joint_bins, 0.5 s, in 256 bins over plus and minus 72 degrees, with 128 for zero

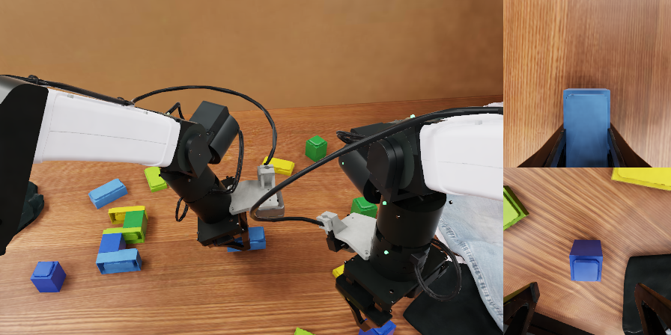R joints 13 79 47 -61 0 -19, 192 -202 77, -6 -2 -100, 54 -84 -2, 69. L joints -32 121 82 -35 18 54, 353 -30 27, 5 -40 -92, -100 -4 -4, 30. Camera -56 -36 543, 75 -3 -66, -6 -100 -3

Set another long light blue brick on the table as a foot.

128 128 128 128 128 128 191 128 128 127 128 128 128 52
